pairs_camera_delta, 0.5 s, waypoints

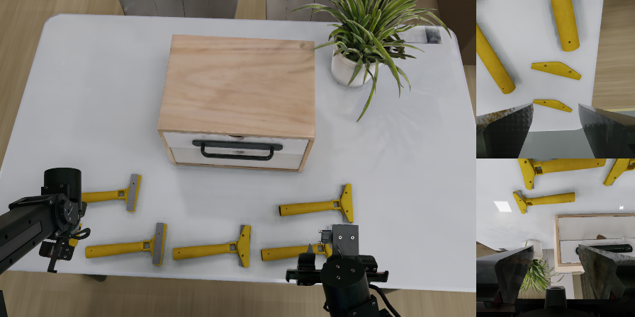R 169 174 741, -1 -36 93, -100 -4 -3, 59. L -371 159 842, -37 30 88, -14 92 -37, 48. Camera 969, -1 -39 -92

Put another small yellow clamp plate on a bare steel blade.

R: position x=+82 y=-19 z=-91 rotation rx=+26.6 ry=+2.4 rz=-1.3 grip=+1 | L: position x=-26 y=+23 z=+55 rotation rx=+3.5 ry=-5.4 rz=-51.6 grip=+1
